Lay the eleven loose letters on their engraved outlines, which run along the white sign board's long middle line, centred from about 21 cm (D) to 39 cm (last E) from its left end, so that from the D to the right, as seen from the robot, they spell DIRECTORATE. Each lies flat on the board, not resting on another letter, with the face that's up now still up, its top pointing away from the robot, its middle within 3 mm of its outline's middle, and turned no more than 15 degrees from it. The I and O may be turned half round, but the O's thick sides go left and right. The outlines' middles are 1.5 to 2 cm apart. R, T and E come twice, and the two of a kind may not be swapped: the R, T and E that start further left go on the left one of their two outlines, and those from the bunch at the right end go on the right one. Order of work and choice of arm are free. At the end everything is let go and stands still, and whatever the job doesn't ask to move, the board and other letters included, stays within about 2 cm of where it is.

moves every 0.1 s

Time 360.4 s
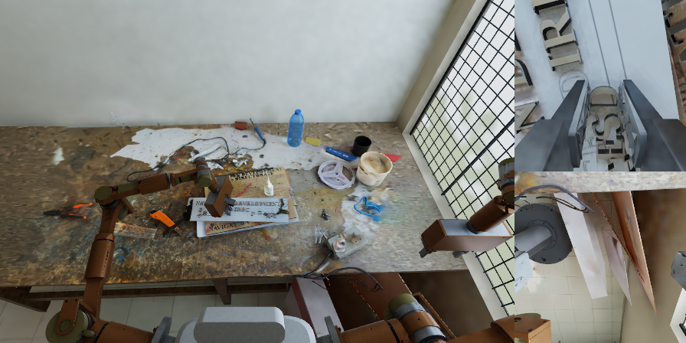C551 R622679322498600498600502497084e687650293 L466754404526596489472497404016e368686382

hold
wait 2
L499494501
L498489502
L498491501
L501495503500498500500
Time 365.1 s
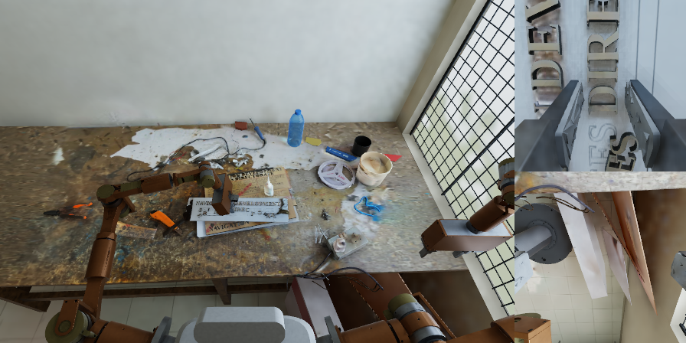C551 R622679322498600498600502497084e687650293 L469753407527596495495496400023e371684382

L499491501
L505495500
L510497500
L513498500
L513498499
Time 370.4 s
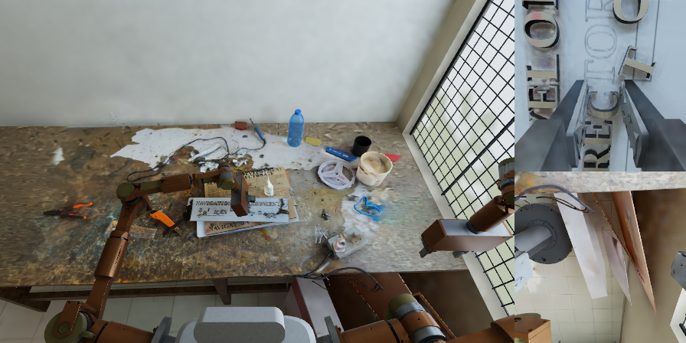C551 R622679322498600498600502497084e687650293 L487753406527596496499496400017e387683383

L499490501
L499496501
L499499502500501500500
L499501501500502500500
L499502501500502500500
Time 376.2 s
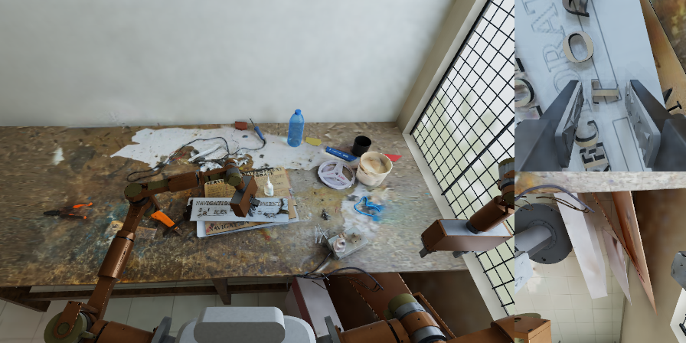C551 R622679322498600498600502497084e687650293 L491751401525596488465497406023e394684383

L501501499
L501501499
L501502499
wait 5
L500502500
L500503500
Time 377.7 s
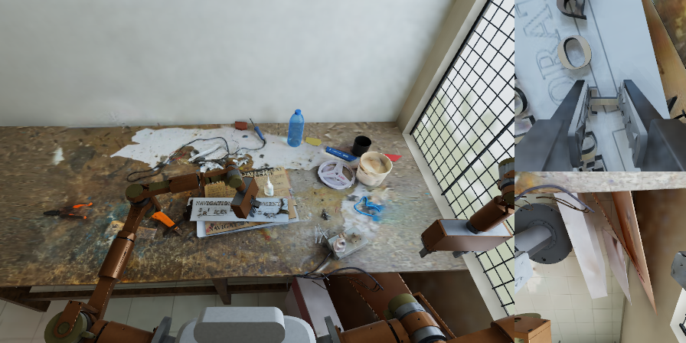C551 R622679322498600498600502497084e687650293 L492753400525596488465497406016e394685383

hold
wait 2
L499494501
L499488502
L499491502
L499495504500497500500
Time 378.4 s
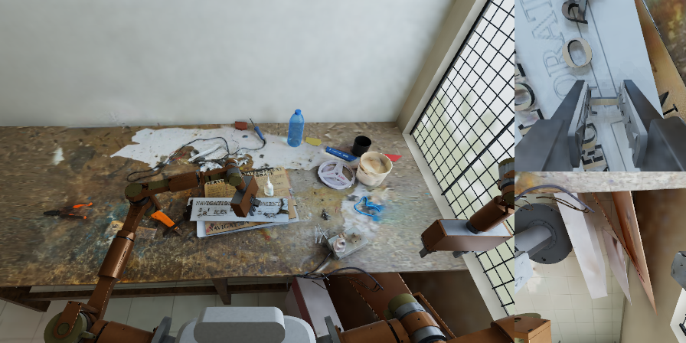C551 R622679322498600498600502497084e687650293 L492751401525596488466497406016e394683383

L498497506500495500500
L498498505500496500500
L498499505500496500500
L499500506500496500500
L499500505500496500500
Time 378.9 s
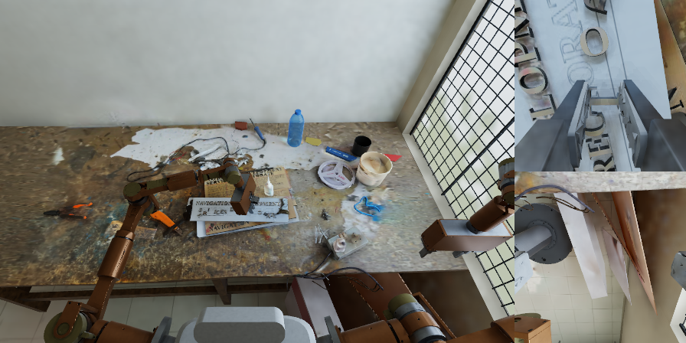C551 R622679322498600498600502497084e687650293 L491750403526596489473496404016e393683383

L499500504500495500500
L499501504500494500500
L499501504500494500500
L499501503500494500500
L499500502500496500500
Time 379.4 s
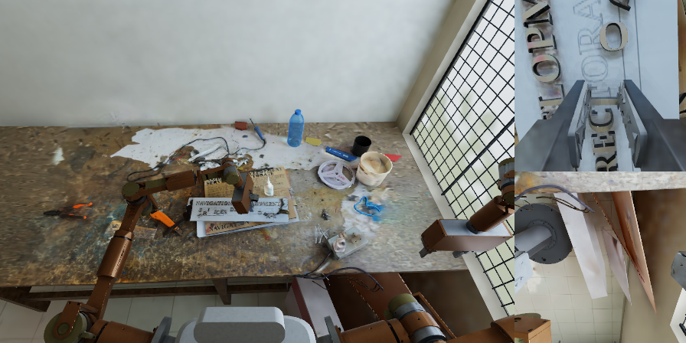C551 R622679322498600498600502497084e687650293 L491750405527596492484496401016e392683383

L499500502500497500500
L499501502500495500500
L500501502500496500500
L500500502500496500500
L499500502500494500500
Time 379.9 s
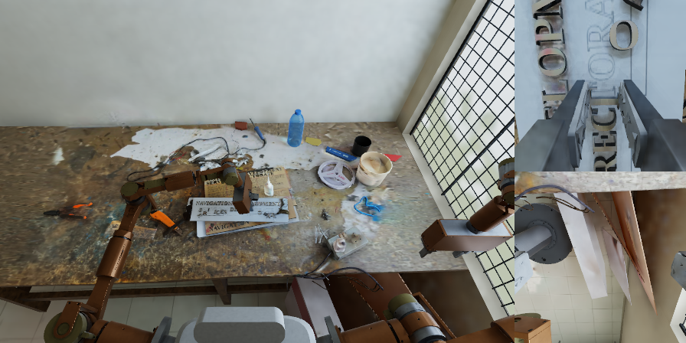C551 R622679322498600498600502497084e687650293 L490750406528596494493496400016e391682383

L499501502500496500500
L500501501
L501501500
L501502499
hold
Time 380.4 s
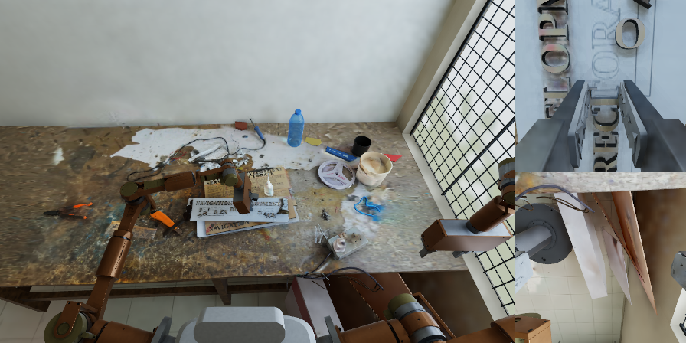C551 R622679322498600498600502497084e687650293 L490751407528596495495496400016e391683383

L501501500
L501502499
L501502499
hold
hold
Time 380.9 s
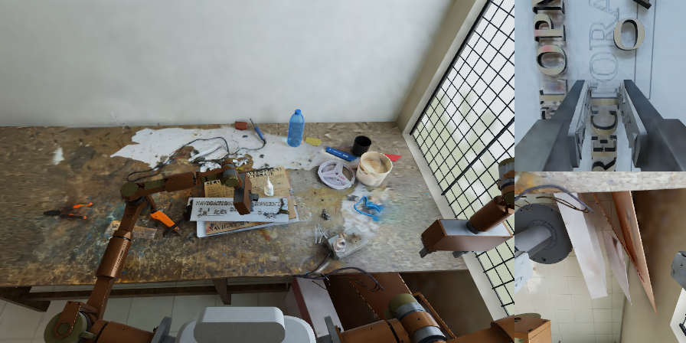C551 R622679322498600498600502497084e687650293 L491752406528596495495496400016e391683383

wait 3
L500501500
L501502501
L501502500
L501502499
L500503500
L500503500
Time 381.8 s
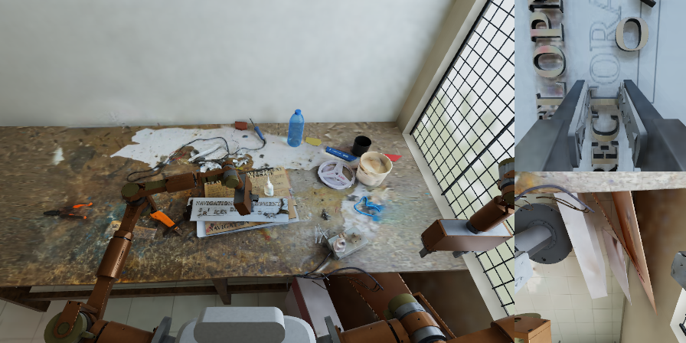C551 R622679322498600498600502497084e687650293 L491753407528596495495496400016e391684383

L500502500500500500507
L500500500500500500507
hold
hold
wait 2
L499494501
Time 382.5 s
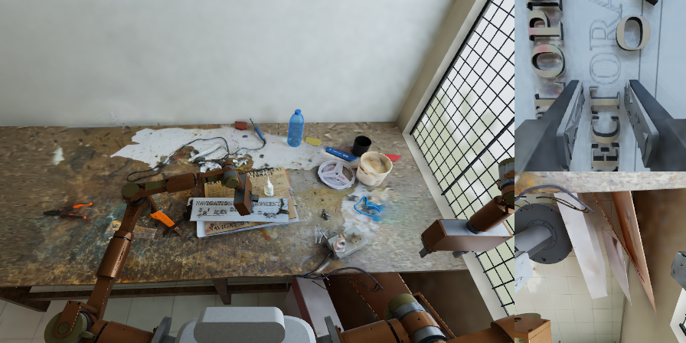C551 R622679322498600498600502497084e687650293 L491753406528596495495496400022e391683383

L498488502
L499491502
L502495500501492501500
L503496499501484501500
L504495500500483500500
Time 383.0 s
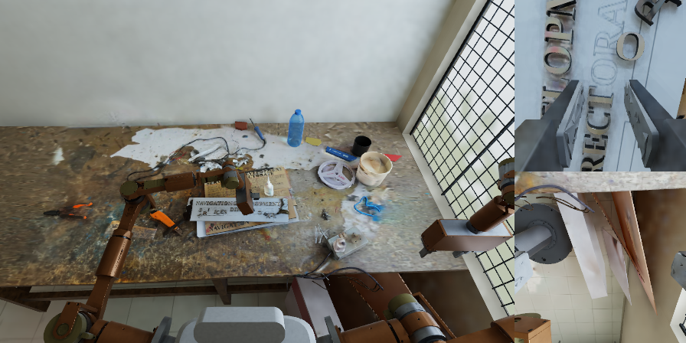C551 R622679322498600498600502497084e687650293 L492750406527596500511496401022e391680383

L503497500500483500500
L504498499500482501500
L504498499500482501500
L504498500500482501500
L504499499500483501500
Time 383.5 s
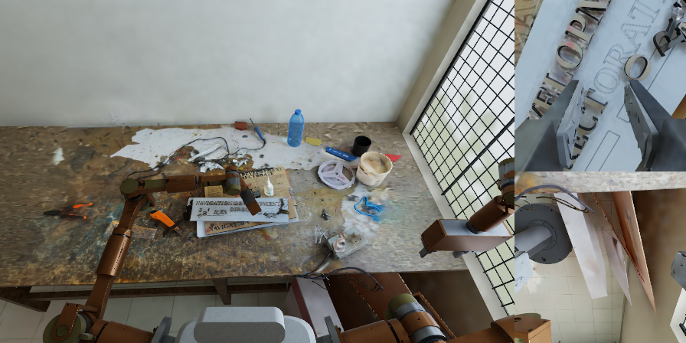C551 R622679322498600498600502497084e687650293 L493749406524597509546496411022e393677383

L504499499500483500500
L504499499500482500500
L504500499500482501500
L504500499500483501500
L504500499500483501500
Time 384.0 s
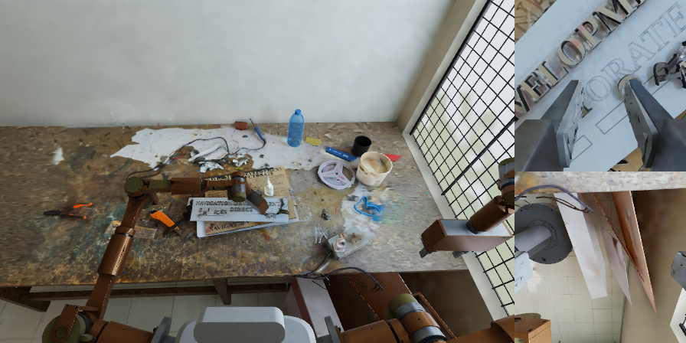C551 R622679322498600498600502497084e687650293 L495749406519597516574497432022e398674382

L504500499500482501500
L504500499500482501500
L503500499500483501500
L502500499500483500500
L502500500500482500500
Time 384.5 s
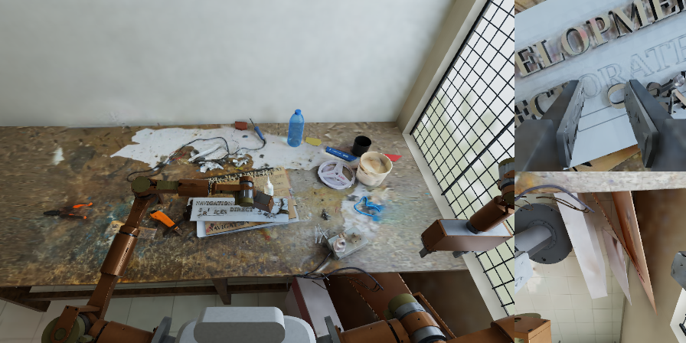C551 R622679322498600498600502497084e687650293 L497749405511597521592497462022e405671380

L502500500500482501500
L502500499500482501500
L502500499500482501500
L502500499500483501500
L502500499500483501500
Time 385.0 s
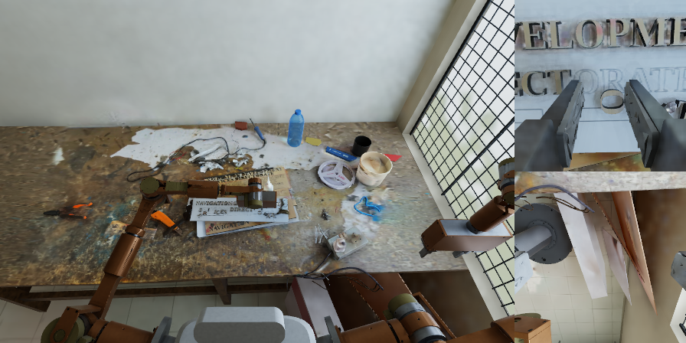C551 R622679322498600498600502497084e687650293 L497749405502597523600499496022e413670378

L502501499500482501500
L502501499500482500500
L502500499499482500500
L501501499499491501500
L501502499
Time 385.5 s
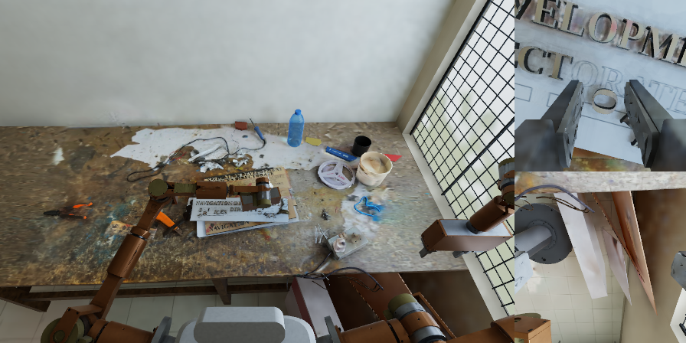C551 R622679322498600498600502497084e687650293 L498750405495597522597500523022e419669376

L500502499
L500502499
L501502499
L501502500
L500502500
L500502499
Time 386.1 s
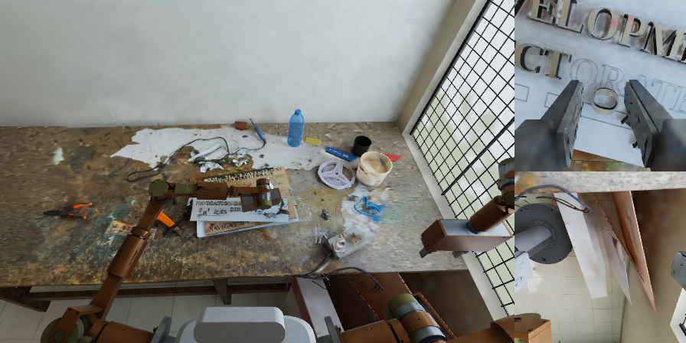C551 R622679322498600498600502497084e687650293 L498751405494597522597501522022e420670376

L500502499
L501502499
L501503499
L500502500
hold
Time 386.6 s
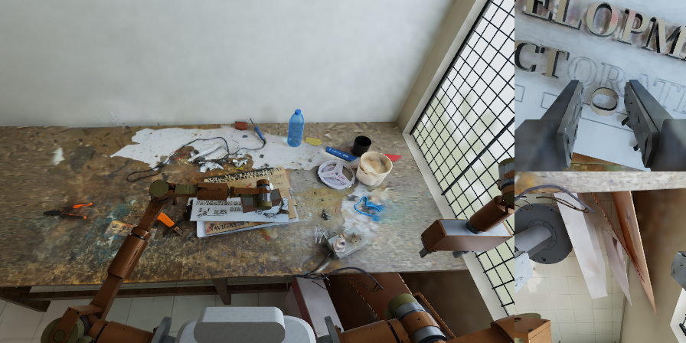C551 R622679322498600498600502497084e687650293 L498752404494597522597501522022e420670376

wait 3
L500502500
L501503500
L500504500
L500504500
L500502500500499500494
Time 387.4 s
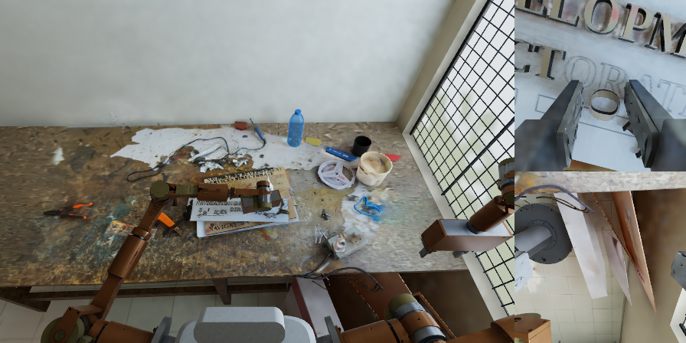C551 R622679322498600498600502497084e687650293 L498753404494597522597501523020e420671376

L500500500500499500494
hold
hold
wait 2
L499495501
L498489501
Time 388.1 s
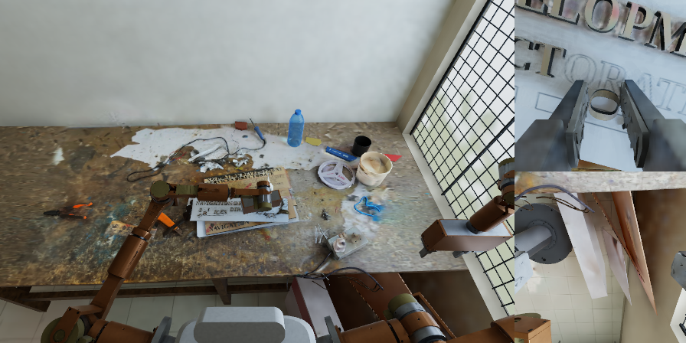C551 R622679322498600498600502497084e687650293 L498753404494597522597501523017e420671376

L499490501
L499495502501508499500
L499498502501516498500
L498498503501517498500
L497499504500516499500
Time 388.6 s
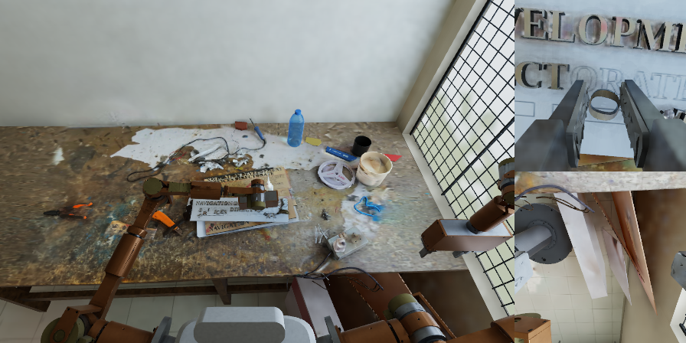C551 R622679322498600498600502497084e687650293 L498750405501597523600499501017e414670378

L497500503500516500500
L497500503501517500500
L497500502500517499500
L498500502500516499500
L499501502501516499500
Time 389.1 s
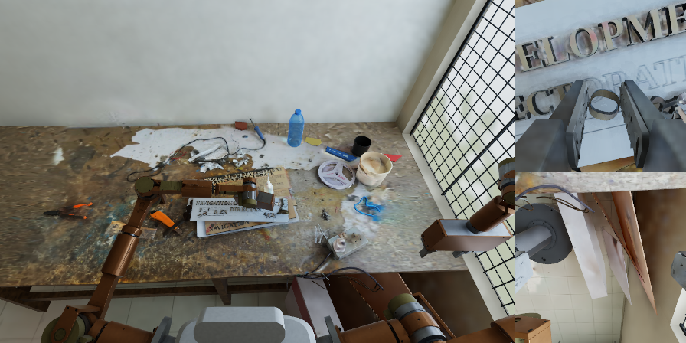C551 R622679322498600498600502497084e687650293 L497750406509597522595498469017e407671380

L499501501500517500500
L498500501500517500500
L499500501501516499500
L498501502500516499500
L498501502500517500500
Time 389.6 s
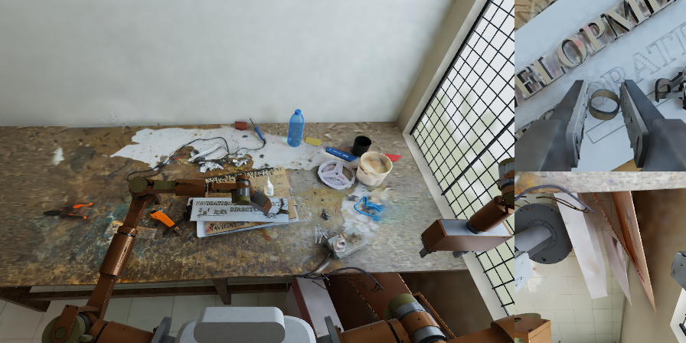C551 R622679322498600498600502497084e687650293 L496750407517597518579498439017e401673381

L499501501500517500500
L499500501500516499500
L498501501501516499500
L499501501501517499500
L499501501500517500500
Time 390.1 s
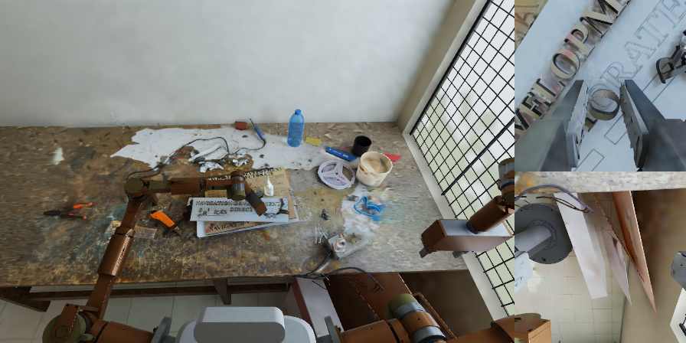C551 R622679322498600498600502497084e687650293 L496751407523597512555498417017e397676382

L499501500500516500500
L499501500500516499500
L499501501500516499500
L499501501500517500500
L499501500500517500500
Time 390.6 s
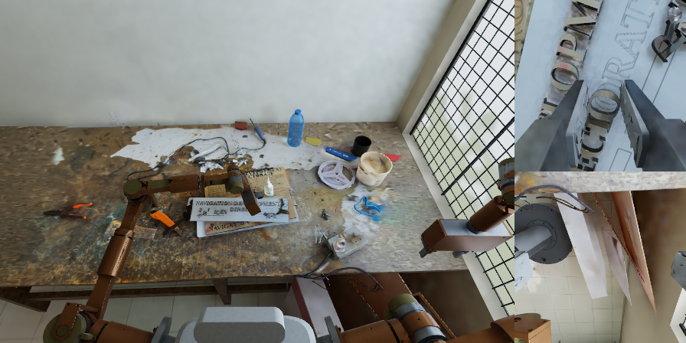C551 R622679322498600498600502497084e687650293 L495751408526596504525497403017e395679383

L500501500500509499500
L501502499
L501502499
hold
L501502499
L501502499
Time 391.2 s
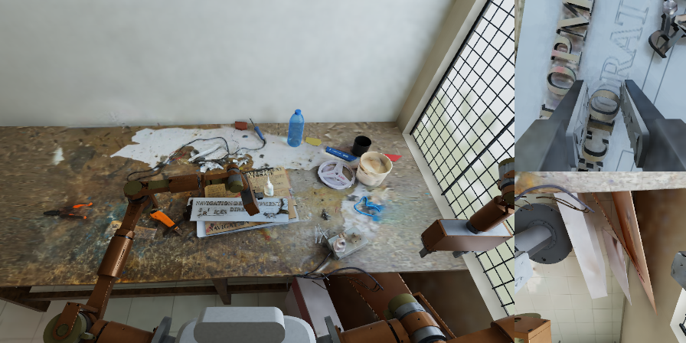C551 R622679322498600498600502497084e687650293 L496752407527596503521497402017e395680383

L501502499
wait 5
L500501499
L500502498
L500502499
L500502500
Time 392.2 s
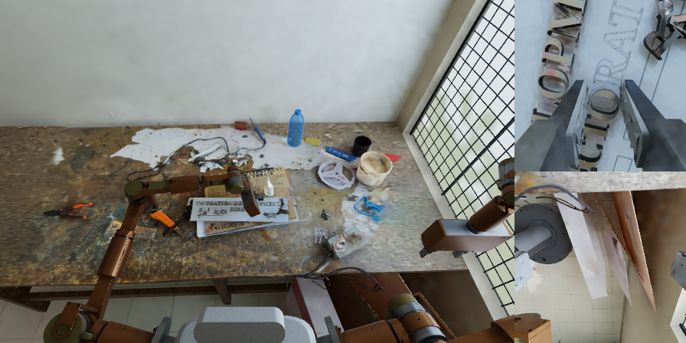C551 R622679322498600498600502497084e687650293 L496753406528596503521497402017e395680383

L500503500
L500503500
L500501500500500500505
L500500500500500500505
hold
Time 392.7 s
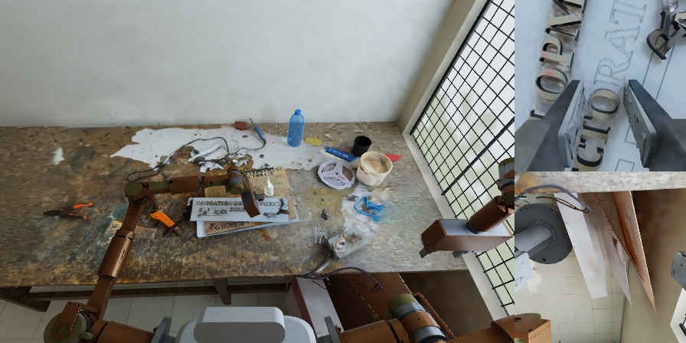C551 R622679322498600498600502497084e687650293 L496753406528596503521497402021e395681383

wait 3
L499494501
L498489502
L499491502
L502493499500492499500
L505493496500484498500
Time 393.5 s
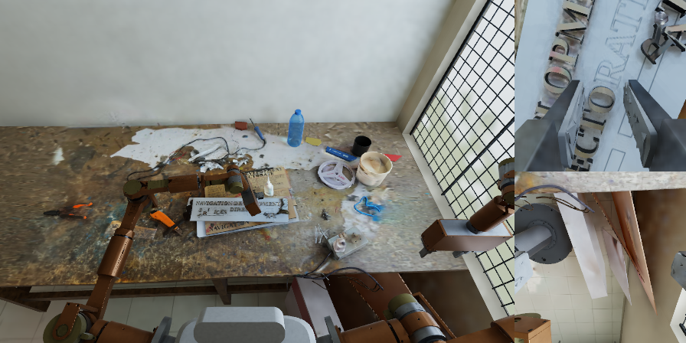C551 R622679322498600498600502497084e687650293 L497750406528596505530496405021e395679383

L507495495501483498500
L508496494502483498500
L508497494502483498500
L508498494502483498500
L508498493502483498500
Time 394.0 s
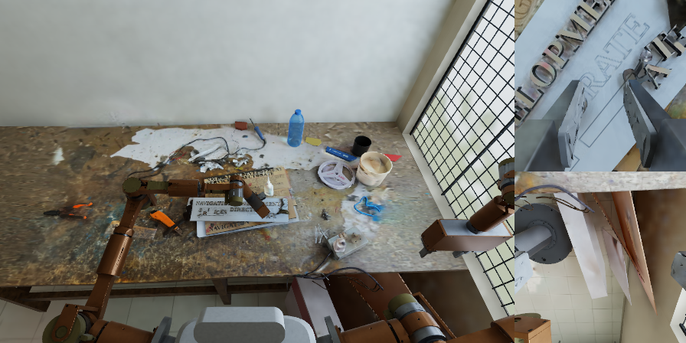C551 R622679322498600498600502497084e687650293 L500748403528594518561497421021e396675382

L508498493502484498500
L508499494502483498500
L507500494502483499500
L504500496501491500500
L504500497502492499500
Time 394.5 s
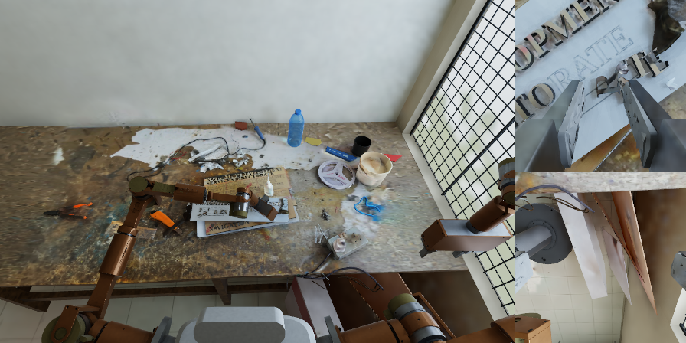C551 R622679322498600498600502497084e687650293 L504748400525593528580497440021e402672381

L505500496503486499500
L504500497502490500500
L504500497501491500500
L503501497502488499500
L503501496502490500500
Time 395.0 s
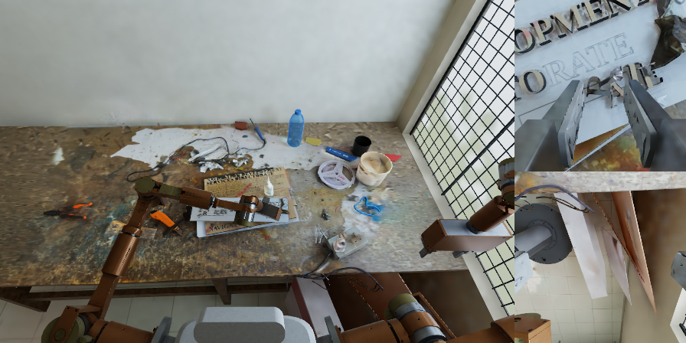C551 R622679322498600498600502497084e687650293 L506748399519591536591497459021e409671379

L503501497502488500500
L504500497503484500500
L503500497503483500500
L503501497503484500500
L502501499502491500500
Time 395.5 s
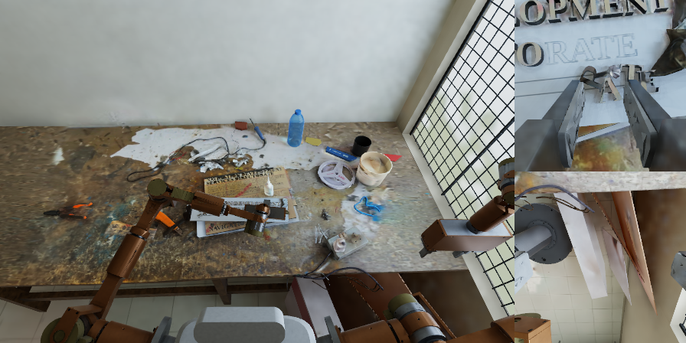C551 R622679322498600498600502497084e687650293 L507749397508590544599498486021e419669376

L502500499502491501500
L501500499502486501500
L502500498502490500500
L501502499501497500500
L501502500
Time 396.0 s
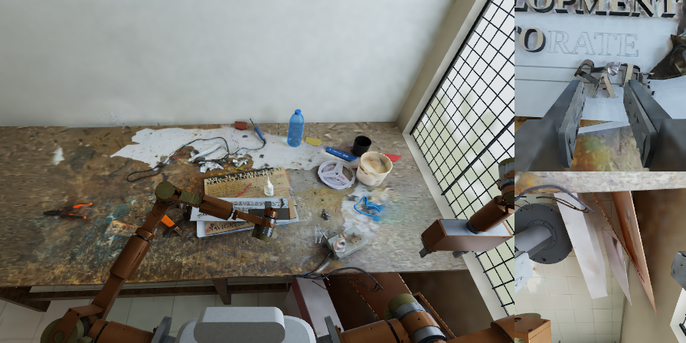C551 R622679322498600498600502497084e687650293 L508749396501588547600499500021e425669374

L500502500
L500502500
L500503500
L500502500
L500502500
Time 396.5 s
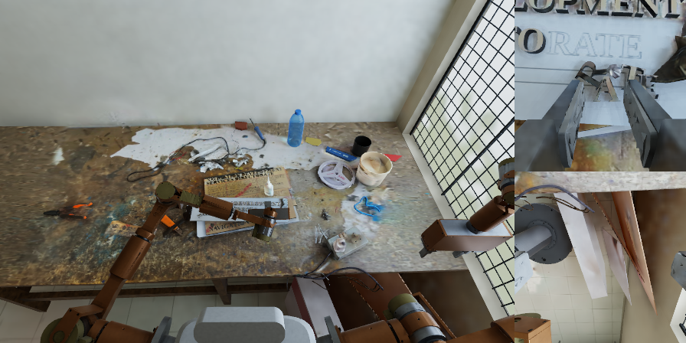C551 R622679322498600498600502497084e687650293 L508750397500588547600499501021e425670374

L501502500
L501502500
L500502500
L500503500
L500502500
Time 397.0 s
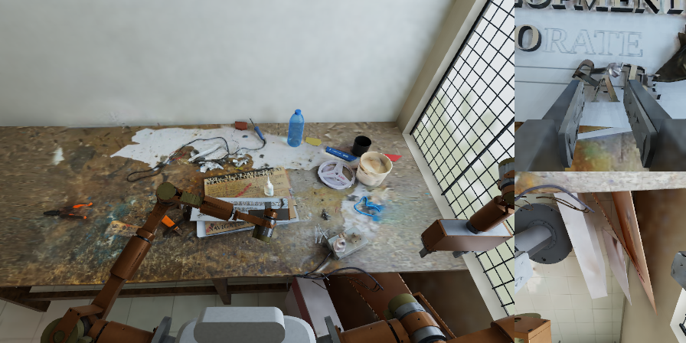C551 R622679322498600498600502497084e687650293 L508751397500588547600499501021e426670374

hold
Le501495499
Le502495499
hold
hold
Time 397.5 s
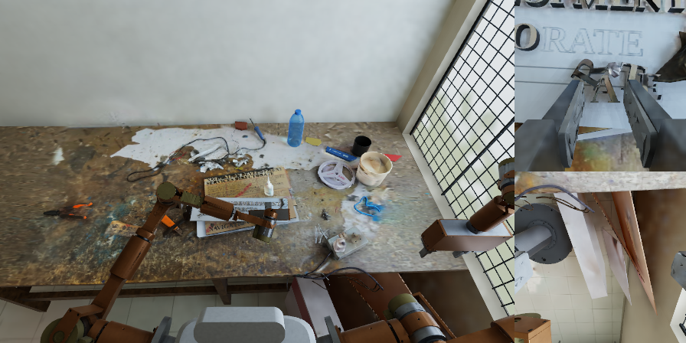C551 R622679322498600498600502497084e687650293 L508751397500588547600499501021e426669373

hold
L500501501
hold
L500502501
L500503500
L500503500
L500503500
L500501500500500500495
L500500500500500500495
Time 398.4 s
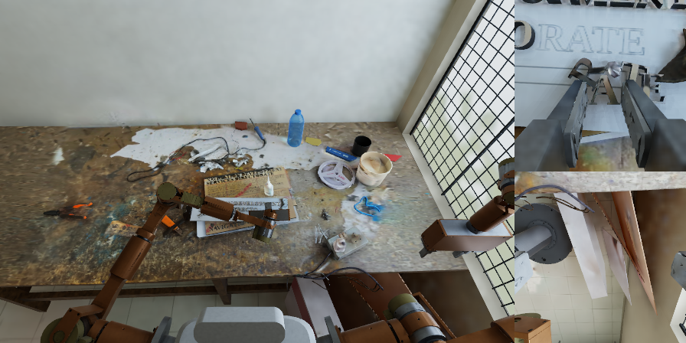C551 R622679322498600498600502497084e687650293 L508752397501588547600499501018e426670374

hold
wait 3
L499494500
L499488501
L499491501
L498495504
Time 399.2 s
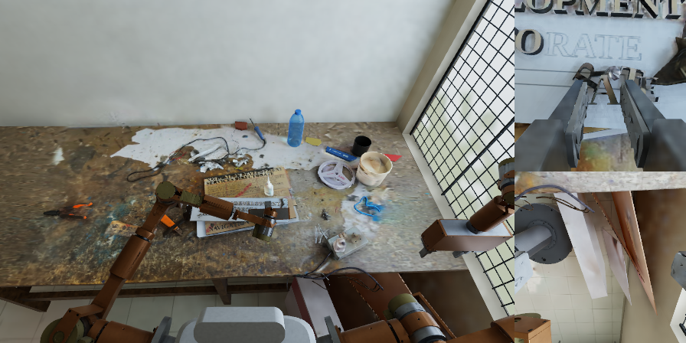C551 R622679322498600498600502497084e687650293 L508750397500588547600499501017e425668374

L496496507
L497497506500501499500
L497499506
L497499506
L497499505
